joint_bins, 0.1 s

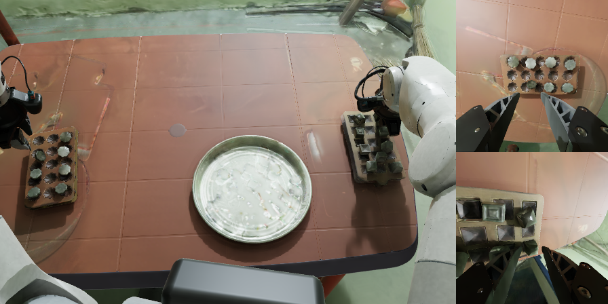R joints -170 76 102 -40 59 -7 34, 654 -309 59, 40 -7 -91, 90 20 38, 39. L joints 139 51 -77 -65 -68 -10 -55, 416 527 123, 0 0 -100, -95 -32 0, 39. Camera 5 2 856, 51 7 -85, 14 -99 0

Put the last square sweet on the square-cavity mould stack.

132 128 128 125 128 128 129 123 128 128 128 128 128 128 128 124
